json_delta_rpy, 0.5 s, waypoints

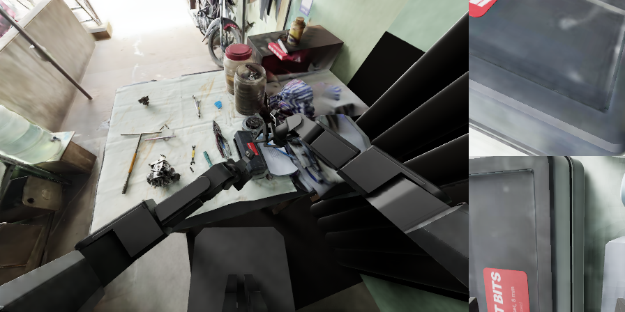R 578 -86 65, 6 69 -72, 17 -71 -68, 72. L 456 -17 32, 40 -49 -77, -77 -64 1, 0. Base. Camera 220 25 578, 50 0 -87, -1 -100 -1

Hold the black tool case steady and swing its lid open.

{"right": {"position": {"x": 2.3, "y": -7.7, "z": 13.5}, "rotation": {"roll": -4.9, "pitch": -1.6, "yaw": 0.6}, "grip": 0.60}, "left": {"position": {"x": 4.9, "y": 6.9, "z": -6.6}, "rotation": {"roll": 1.5, "pitch": 0.6, "yaw": -0.1}}}
